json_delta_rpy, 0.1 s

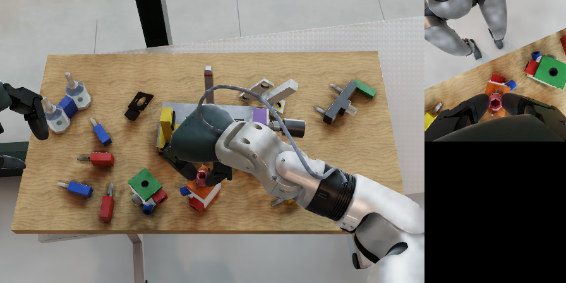R 274 41 163, -30 7 -95, 39 92 -6, 13, tips -25 69 122, -23 89 119, -53 37 50. L 281 262 248, -34 -58 -74, 92 -37 -13, 41, tips 20 56 120, 22 104 118, 49 35 46. Camera 1 3 803, 46 3 -89, 1 -100 -3

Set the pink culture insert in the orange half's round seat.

{"right": {"position": {"x": 0.2, "y": -0.2, "z": -0.8}, "grip": 0.00}, "left": {"grip": 0.48}}
